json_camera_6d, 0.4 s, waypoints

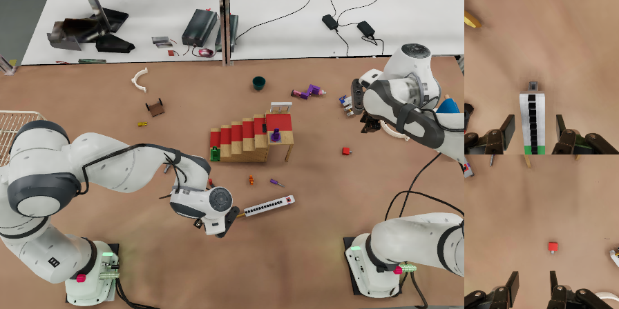R 472 -104 1074, 1 45 89, 11 -89 45, 41. L -111 230 1173, -23 31 92, -52 76 -38, 54. Camera 1206, -1 -44 -90
{"right": {"position": [0.472, -0.104, 1.074], "rotation": [-0.994, -0.095, 0.058, 0.111, -0.888, 0.447], "gripper": 0.041}, "left": {"position": [-0.111, 0.230, 1.173], "rotation": [0.820, 0.572, 0.015, -0.524, 0.761, -0.383], "gripper": 0.054}}

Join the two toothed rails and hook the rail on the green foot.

{"right": {"position": [0.471, -0.104, 1.073], "rotation": [-0.994, -0.097, 0.059, 0.113, -0.890, 0.442], "gripper": 0.041}, "left": {"position": [-0.108, 0.238, 1.192], "rotation": [0.820, 0.572, 0.013, -0.522, 0.757, -0.394], "gripper": 0.054}}
